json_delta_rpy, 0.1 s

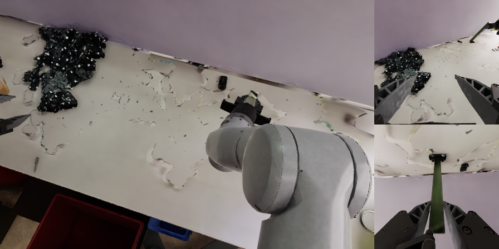R 612 -113 165, 89 -13 -43, 14 99 0, 24. L 360 515 197, 75 -37 -55, -45 -89 -1, 83. Camera 156 -51 848, 41 13 -90, 30 -95 0

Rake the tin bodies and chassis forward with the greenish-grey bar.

{"right": {"position": {"x": -16.8, "y": 2.0, "z": 1.2}, "rotation": {"roll": 0.1, "pitch": 1.1, "yaw": -0.2}, "grip": 0.00}}
